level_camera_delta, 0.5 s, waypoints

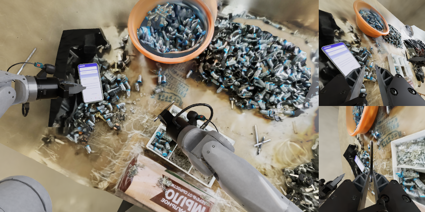R 5 805 219, -50 67 55, 51 74 -44, 5. L -261 795 314, 69 67 29, 71 -51 -49, 24. Camera 953, 0 95 30, 100 0 0

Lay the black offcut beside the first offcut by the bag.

R428502509513488511495 L632498449483511468500
